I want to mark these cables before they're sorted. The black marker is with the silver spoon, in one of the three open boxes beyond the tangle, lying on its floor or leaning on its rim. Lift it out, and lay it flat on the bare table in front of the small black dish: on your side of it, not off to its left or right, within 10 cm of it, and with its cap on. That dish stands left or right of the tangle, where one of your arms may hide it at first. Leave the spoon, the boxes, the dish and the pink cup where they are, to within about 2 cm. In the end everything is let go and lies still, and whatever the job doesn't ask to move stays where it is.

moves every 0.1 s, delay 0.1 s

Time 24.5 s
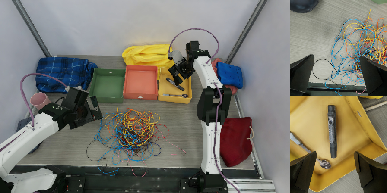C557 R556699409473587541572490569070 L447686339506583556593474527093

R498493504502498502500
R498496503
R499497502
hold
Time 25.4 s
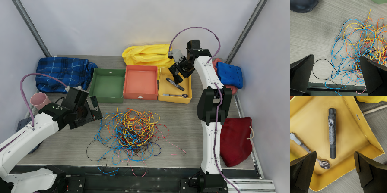C557 R555697410470586542571490570069 L447686339506583556593474527093

R493525502503500497482
R491534501504500496486
R491530503505500496490
R491508509509500496500
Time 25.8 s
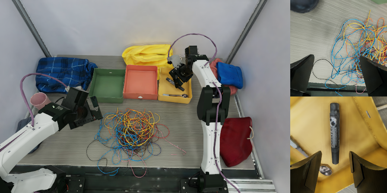C557 R555709408471588539570492570051 L447686339506583556593474527093

R491495515511501497493
R494495513510501497493
R496498509508501497495
R497500507507501497500
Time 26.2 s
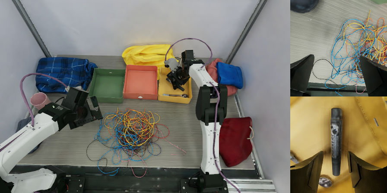C557 R553713410472586542570488571044 L447686339506583556593474527093

R496499506506501497500
R496498505505501497500
R496501503504501497500
R496504501503501497500
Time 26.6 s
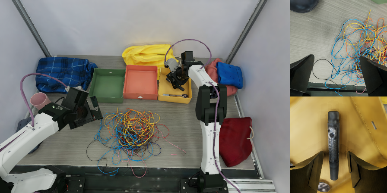C557 R553714412473585545570485570044 L447686339506583556593474527093

R496505500502501497500
R497505499502501498500
R497505498501501497500
R497505497
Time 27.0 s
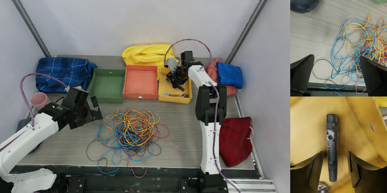C557 R553714413473584547569483570044 L447686339506583556593474527093

R497505497
R497506497500501498460
R497507497500501498460
R499506497500501498467
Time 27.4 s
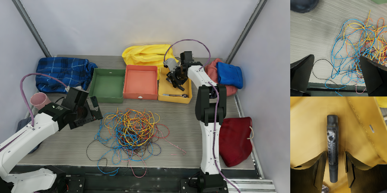C557 R552714413474584548569482570026 L447686339506583556593474527093

R500505496499501499481
R500505495499501499481
R500505495498501499481
R500505495
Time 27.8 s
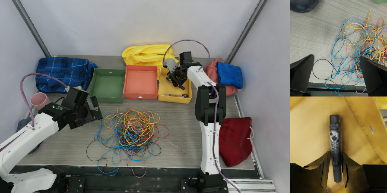C557 R552714413474583549569481570019 L447686339506583556593474527093

R500505495
R500505495
R500505495
R500500495 L500498500501500498500
R501495495 L501496500501500497500
R500480495 L503491500502500493495
R500465495 L504486501503499490495
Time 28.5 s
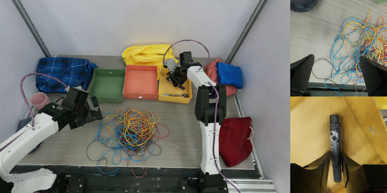C557 R552714413474584548569481570019 L448686339508583555593473527093

R500461495 L503485501504499489500
R496450495498503503490 L505484501504498488495
R493448489496504505490 L508485501505499487500
R491448486495504507490 L508487502504499487500
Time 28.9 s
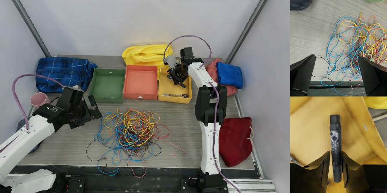C557 R552707413475585546570483570019 L449682339515581557590465526086

R484450477493505511490 L511486503505498486495
R478455467489506514490 L513485504505498485500
R476460464488506515490 L513487504505498485500
R472454463490507516490 L515486504506498484495
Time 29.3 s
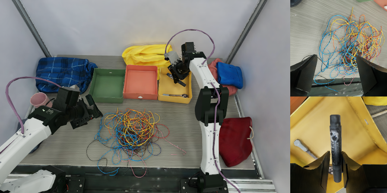C557 R549701408471587540574493567019 L451679338523577559585454526080

R469448463492508518490 L516486504506498483495
R470449464493508517490 L516486505506498484500
R468454460491508518490 L518485506507498483495
R467462458489508519490 L519485507507498482495
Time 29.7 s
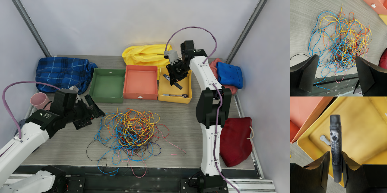C557 R542692399463586535578508562019 L454676338532572562578443526075

R470470459489507518490 L519486506507499483500
R468470458488507518490 L521484507508499482494
R466467460490508519490 L523483507508499481494
R467466465492507518490 L522483507508499482500
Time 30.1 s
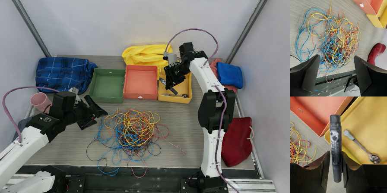C557 R535689388454585527580526554019 L458675338540565564568432527068

R466465464492508519490 L523483507508499481494
R465464466492508519490 L525482507509500481495
R467468469492508518490 L524482506509500482500
R465468467492507519490 L524481507509500481495
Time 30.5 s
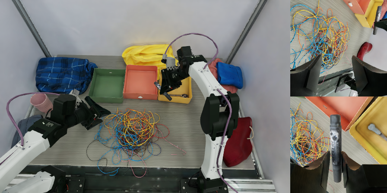C557 R526685377445581522579541545019 L462674339547557567557422526061

R464469466492508520490 L524480508510500481495
R467470468492507519490 L522481508510500482500
R465469468492507520490 L522481508509500482500
R463468470492508520490 L522480508510500482500
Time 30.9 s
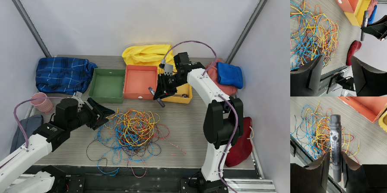C557 R518683367437575519576556534019 L467673339554547570545414523057

R465472471492507519490 L520481508509500483500
R463472470492507520490 L519484508508500484500
R463472473493507520490 L518484509508500484500
R465473474493507519490 L517484508508500485500
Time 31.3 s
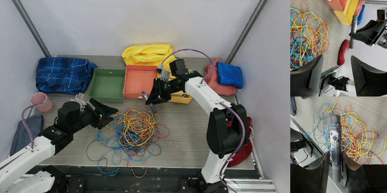C557 R508681357429568516570568522019 L471671340558537572534408521057

R473473484496505515490 L513485506507500489500
R475474490498504513490 L511484506507500490500
R478478493500503511490 L509484506507500491500
R480482490499502510490 L508488506506500492500
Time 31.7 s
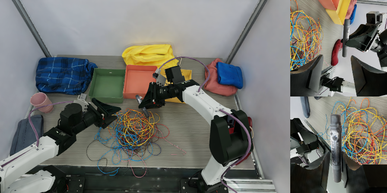C557 R501679352423562517564576514019 L474670342561530574525405518057

R481483489499501509490 L508491504505500493500
R484481492500501508490 L507490503505500493500
R486481493501501507490 L506490503505500494500
R490481494502500506490 L504491503505500495500
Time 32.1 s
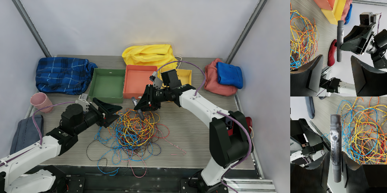C557 R496679349421559516561579510019 L475670342562526574520404517057

R491482495503500506490 L504491503505500496500
R491484496503500505490 L504492503505500496500
R490486496503500504490 L505493503504500496500
R491486496503500504490 L505494502504501496500
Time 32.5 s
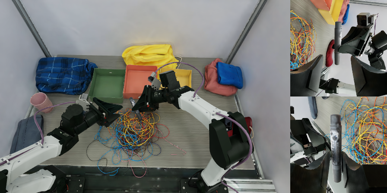C557 R493678348420557516559580510019 L476669343562524575518403516057

R494486498503500503490 L504494501504501497500
R497487499503501503490 L503493501504501497500
R498487500503501503490 L502493500504500497500
R498487500503501503490 L502493500503500498500
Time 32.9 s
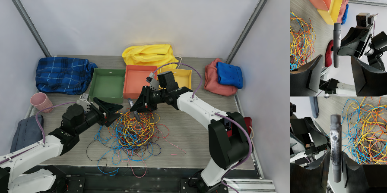C557 R492678347419557516558581510019 L476669343562522575517403515057

R499486500503501502490 L502494500503500498500
R499487500503500502490 L502494501503500498500
R499490500 L501495501
R499495500 L501498501
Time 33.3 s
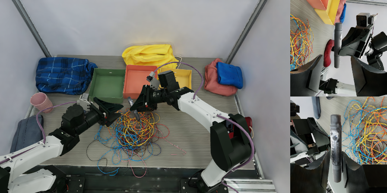C557 R492676347418555517557581511019 L477668343563520575515402513057

L500500500
hold
hold
hold
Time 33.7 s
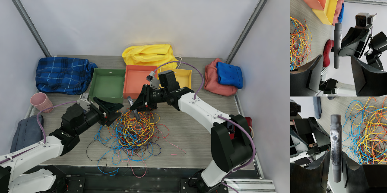C557 R492675347418555518557581512019 L477668343563518575514402512057

L503502503
L506502506
L514504515500500501495
L519501522501500501495
L517493523503500499500
L516485524506499498500
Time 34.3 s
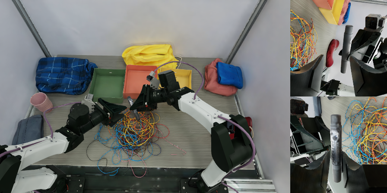C557 R492675347418555518557581512019 L481674346564524573517403517052

L514483523507499497500
L515485522506499498500
L513487519505499498500
L510486517505499498500
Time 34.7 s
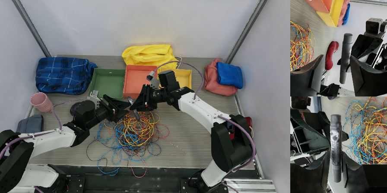C557 R492675347418555518557581512019 L485674350564523573517403515052

L509486515505499498500
L509488515505499499500
L508489514504499499500
L507489513504499499500
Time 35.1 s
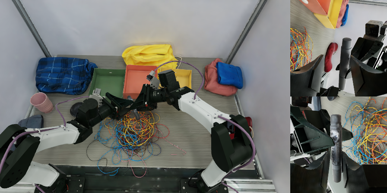C557 R492675348418555518557581512019 L487674353564521574516402514052

L507489512504499499500
L506489512504499499500
L505488510504499499500
L504488509504499499500
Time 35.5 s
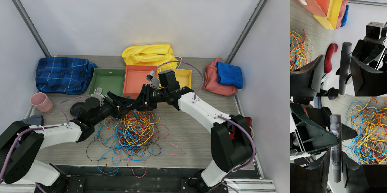C557 R491674347418554518557582512019 L489674355564521574516402514052

L503488508503499499500
L503488507503499499500
L503488507503499499460
L502489507503499499460
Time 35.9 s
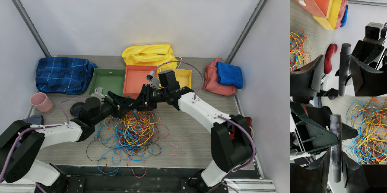C557 R491674347418554518557582512019 L489674355564520574516402513047

L502492506502499500460
L499500503500499501482
L499500503500499501482
L499500503500499501482
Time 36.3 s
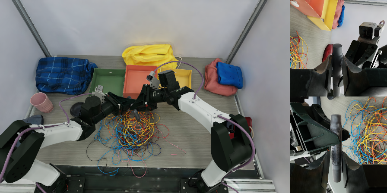C557 R492675347418555517557581511018 L490671356564518575515402511019

L499500503
L499500503
L499500502
L499500502
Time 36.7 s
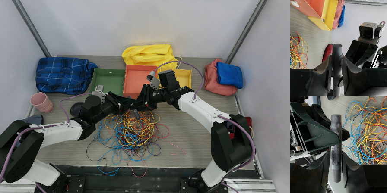C557 R492675348418555518557581511018 L490671356564518574515402511019

L499500501
hold
R499500499500500500528
R499500499500500500528
R499500499500500500525
R502500502 L500501497
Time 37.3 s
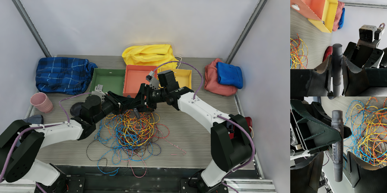C557 R491675347418554517557582512044 L489671357562518576516402511019

R504501504 L501501496
R504501504 L502501496
R503501503 L502501496
R502501502 L502501496
R502501502 L501501496
R505499501 L497500494
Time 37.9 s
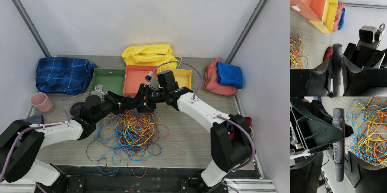C557 R490675346418554516556582512045 L489671357562518576516402511019

R509497501 L492500491
R516492499 L478499485499500501490
R522488496 L466496479498499501490
R520487492 L466492483
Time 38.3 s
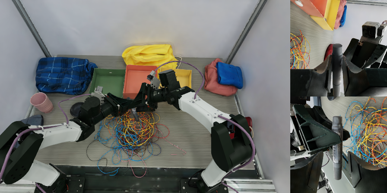C557 R493674348418554518557582511045 L487672354564520574516402512019

R525483489500498500508 L463495485495495504490
R530481486500497500508 L462504484489493507490
R537479485499496499525 L459513483483489511490
R541475485500496499519 L457517484479486513490
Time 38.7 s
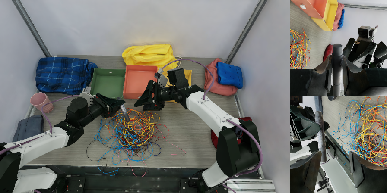C557 R501670347418554520557582510055 L477666351560520577517402513019

R529479485500495500514 L469521489481489512490
R521483484500495500509 L467523493480487513490
R515488483499495500508 L463519495480485513490
R510491486499495500506 L457514494479482514490
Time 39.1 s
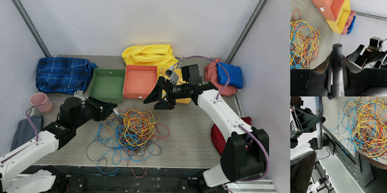C557 R510664346419555521557581510076 L470669348551538577524408530019

R506491490500496501500 L454509493479481515490
R503492492500496501500 L453511492478480515490
R501493492501497501500 L451516490477480516490
R500493493501497501500 L450519488476479516490
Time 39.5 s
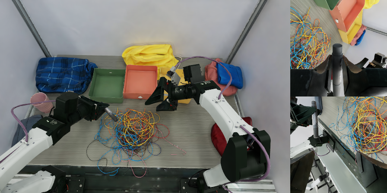C557 R512664345419555519557581509079 L461669348534555576530417547019

R500493494501497501500 L450519487475479516490
R500493495 L451520487475478515490
R500495497 L450521487475478515490
R500498498 L450521485475478516490
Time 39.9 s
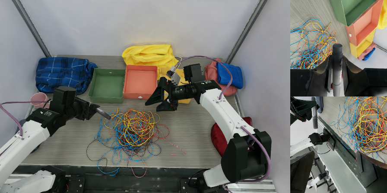C557 R512662344418554517557582511079 L450672349514572568531432566019

L450519485476479516490
L451518485476479516490
L450518484477479516490
L451518483477479517490
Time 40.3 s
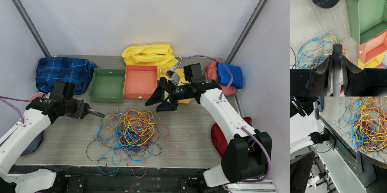C557 R512662343418554517556582512079 L439677349495585553527450582019

L451518482477479517490
L452518482477479518490
L453519482477479518490
L454521481477479518490
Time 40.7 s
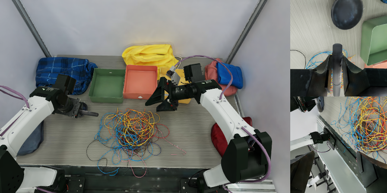C557 R512662343418554517556582512079 L429683350477591534518470594019

L458520481478480517490
L465514482483484515490
L471511483487488513490
L475509483490491511490
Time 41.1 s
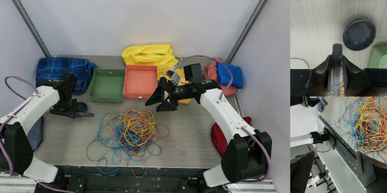C557 R512662343418554517556582512079 L421691350463592514507487599019

L477509485491492510490
L478510485491492509490
L480510485491493509490
L482507485493494508490
